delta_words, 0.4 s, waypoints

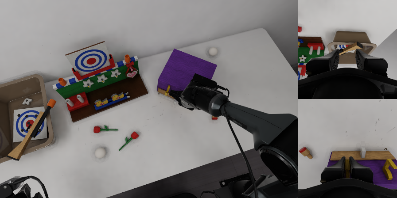R 149 690 277, 11 96 27, -90 -2 43, 8. L -343 558 -34, -31 78 55, -89 -3 -46, 32. Camera 767, 0 92 39, 100 0 0

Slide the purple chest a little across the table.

R left 8 down 1 near 32 tipnear 2 cw 1 close 8 L right 0 tipaway 0
